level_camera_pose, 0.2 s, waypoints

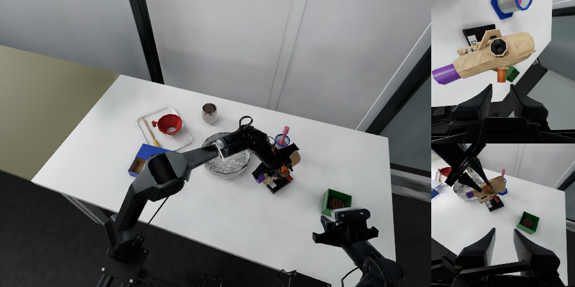R 326 718 241, -7 65 76, 100 0 9, 33. L 224 746 415, 60 80 -6, 76 -54 35, 35. Camera 928, 0 82 58, 100 1 0
R581679310493565576600500509033 L556686354560580494576446535035

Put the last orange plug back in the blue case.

L557689356560580495576446536036
